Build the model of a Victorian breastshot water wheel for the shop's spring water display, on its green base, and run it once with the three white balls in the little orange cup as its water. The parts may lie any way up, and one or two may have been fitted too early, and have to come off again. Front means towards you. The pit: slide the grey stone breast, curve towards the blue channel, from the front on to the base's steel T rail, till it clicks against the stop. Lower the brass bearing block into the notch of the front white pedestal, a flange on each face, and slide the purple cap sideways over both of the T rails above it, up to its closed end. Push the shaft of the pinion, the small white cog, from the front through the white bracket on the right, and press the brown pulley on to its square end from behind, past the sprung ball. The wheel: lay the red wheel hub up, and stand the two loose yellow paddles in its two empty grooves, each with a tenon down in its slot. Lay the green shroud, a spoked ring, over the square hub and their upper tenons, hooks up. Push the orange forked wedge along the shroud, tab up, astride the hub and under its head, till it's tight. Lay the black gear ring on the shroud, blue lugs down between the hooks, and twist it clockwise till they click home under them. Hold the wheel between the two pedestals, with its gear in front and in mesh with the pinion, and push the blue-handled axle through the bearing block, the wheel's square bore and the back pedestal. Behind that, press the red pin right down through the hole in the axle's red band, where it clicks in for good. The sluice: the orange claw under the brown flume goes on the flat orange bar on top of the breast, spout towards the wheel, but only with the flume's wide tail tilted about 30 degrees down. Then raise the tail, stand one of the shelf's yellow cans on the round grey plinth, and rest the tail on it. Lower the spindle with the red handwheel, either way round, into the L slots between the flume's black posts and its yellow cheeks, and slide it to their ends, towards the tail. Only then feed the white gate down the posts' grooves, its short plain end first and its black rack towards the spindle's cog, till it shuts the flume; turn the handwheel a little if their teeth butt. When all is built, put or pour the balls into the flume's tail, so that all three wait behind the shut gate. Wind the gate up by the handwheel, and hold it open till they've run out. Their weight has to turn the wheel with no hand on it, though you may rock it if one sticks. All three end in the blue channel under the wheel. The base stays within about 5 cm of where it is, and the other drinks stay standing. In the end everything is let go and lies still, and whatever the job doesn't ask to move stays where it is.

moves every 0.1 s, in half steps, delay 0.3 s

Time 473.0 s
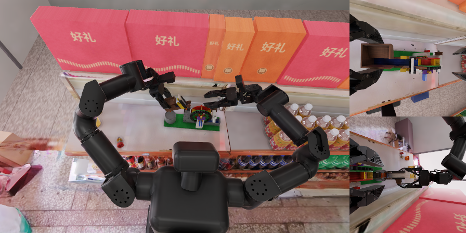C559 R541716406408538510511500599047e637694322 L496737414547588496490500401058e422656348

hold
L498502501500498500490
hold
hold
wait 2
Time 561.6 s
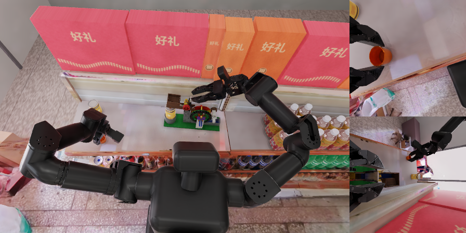C559 R525709407414550509510500600036e628689334 L396770375474596513458501409050e396653303

R500490493501500502516 L500502500500500500514
R500482486501500502516 L500502500500500500512
R501476483500500500512 L500502500500500500510
R500476486
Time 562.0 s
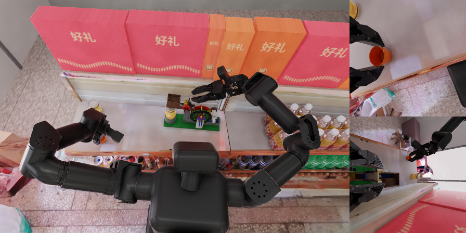C559 R524709407413549508510500600038e628689334 L396769376474596513458501409050e396653303

R500476488
R501480487
R502488492
R502494499 L502492499
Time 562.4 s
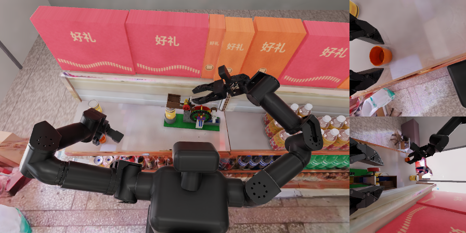C559 R524705404413549508510501600052e629688333 L396770376474596513458501409061e396653303

L503486498
L505484497
L505484497
L505486497
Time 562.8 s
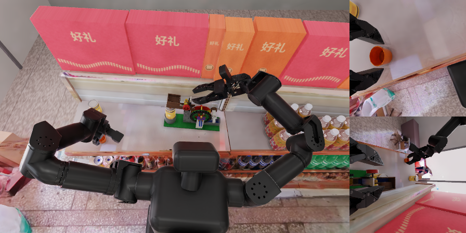C559 R524703403413549508510500600052e630687332 L396769376474596513458501409061e396652303

L505486497
L505488497
L504488500
L504490500
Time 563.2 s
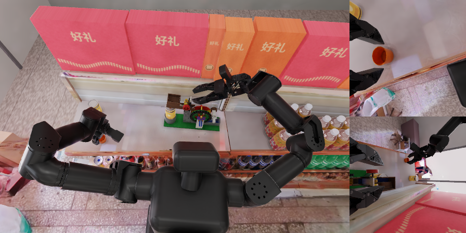C559 R524703403413549508510500600052e630687332 L396766375473596513458501409061e397651301

L503490498
L505490497
L503492498
L503492498
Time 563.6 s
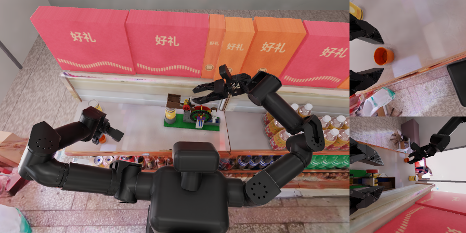C559 R524703403413549508510500600052e630687332 L397765375473596513458501409061e397650300

L503492498
L503492498
L505492497
L505490497
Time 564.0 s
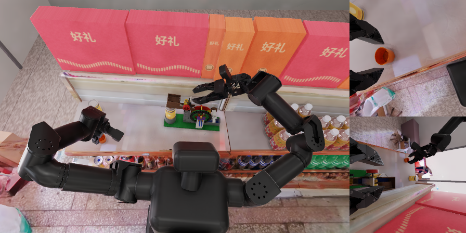C559 R524703403413549508510500600052e630687332 L397763375473596513458501409061e398649300

L503490498
L503492498
L503492498
L503494498
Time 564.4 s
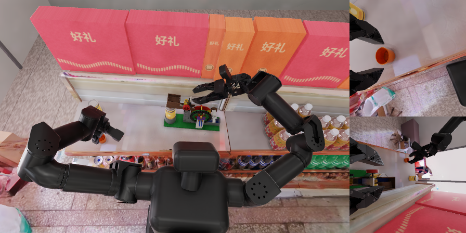C559 R524703403413549508510500600052e630687332 L398762374473596513458501409061e398649299

L503496501
hold
hold
hold
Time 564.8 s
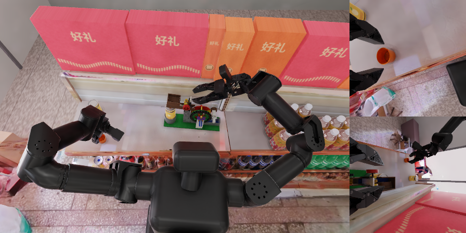C559 R524703403413549508510500600052e630687332 L398761374473596513458501409061e398648298

hold
hold
hold
R502506503504502500500e504504495
R512520516512506497500e511512488
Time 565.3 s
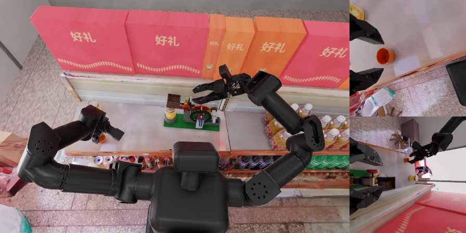C559 R524703403413549508510500600052e630687332 L398761374474596513458501409061e398648299

R525540529523510492500e518522477
R533554534534512490500e526532467
R537560529541512490500e532536454
R537560517547510489500e535538443
R532554499551506487500e535536435
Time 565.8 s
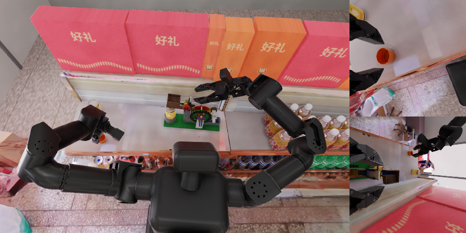C559 R528708408416550521515485598052e632690328 L398761374474596513458501409061e398648299

R516542473553500490500e533532429
R501530445552494493500e532522423
R485524417549488495500e528514421
R472516395545482496500e523506424
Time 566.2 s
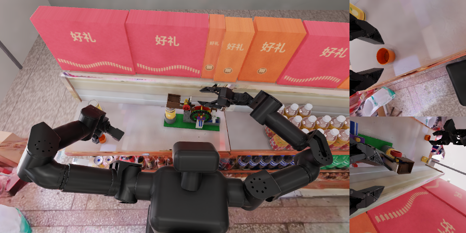C559 R535717412422544545519448583052e639696317 L398761374474596513458501409061e398648299

R461510383538478497500e518498432
R459504379532478501500e512492440
R462504387524480501500e508490450
R470504408515482502500e505490464
